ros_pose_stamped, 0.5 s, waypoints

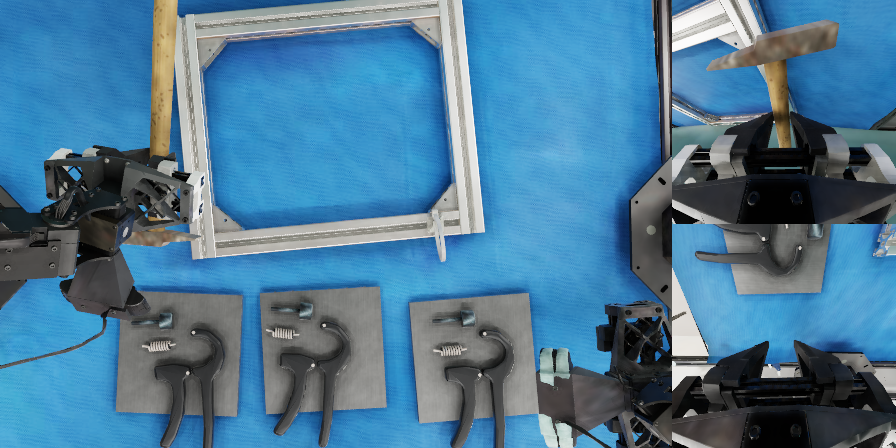R -139 -307 100, 1 0 -100, 100 6 1, 37. L 91 187 112, 43 -17 -89, 19 98 -9, 22. Camera 1 -3 836, 2 -1 -100, -2 -100 1
right_pose: {position: {x: -0.1393, y: -0.3069, z: 0.1004}, orientation: {x: 0.684, y: 0.729, z: 0.006, w: 0.005}}
right_gripper: {position: 0.0372}
left_pose: {position: {x: 0.0914, y: 0.1870, z: 0.1120}, orientation: {x: 0.083, y: 0.968, z: -0.068, w: 0.227}}
left_gripper: {position: 0.0217}

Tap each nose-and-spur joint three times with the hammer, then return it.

right_pose: {position: {x: -0.1394, y: -0.3067, z: 0.1006}, orientation: {x: 0.684, y: 0.730, z: 0.006, w: 0.004}}
right_gripper: {position: 0.0370}
left_pose: {position: {x: 0.0989, y: 0.2394, z: 0.0547}, orientation: {x: 0.092, y: 0.982, z: 0.043, w: 0.159}}
left_gripper: {position: 0.0000}
